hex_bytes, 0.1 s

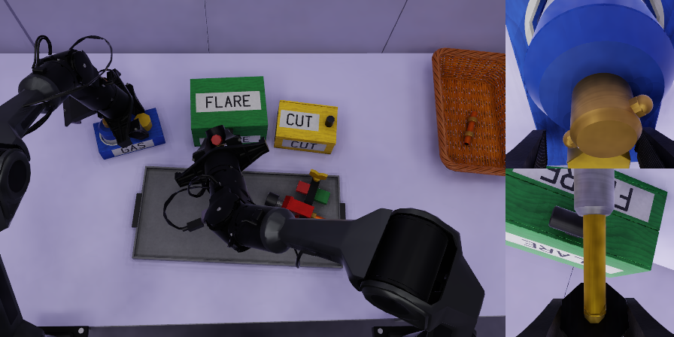R -35 722 361, -11 53 84, -91 28 -29, 34. L -202 800 440, 35 93 6, -25 3 97, 52. Camera 855, 3 92 39, 100 -4 0

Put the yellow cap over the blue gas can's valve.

800800800800800800FFF8008008008008008007B6
